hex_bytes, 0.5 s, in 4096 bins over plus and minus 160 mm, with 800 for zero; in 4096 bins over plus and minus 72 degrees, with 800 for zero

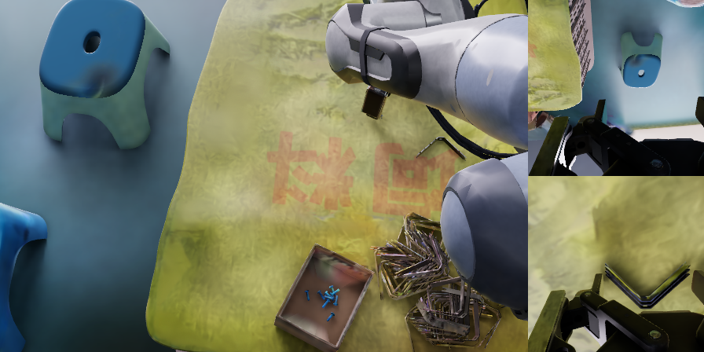R 202 951 600, 0 100 -1, -45 -1 -89, 88. L -337 556 304, 4 88 48, -100 1 8, 88. Camera 950, 0 90 43, 100 0 0

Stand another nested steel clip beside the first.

7FE80D7FA800800800000800800800800800800000
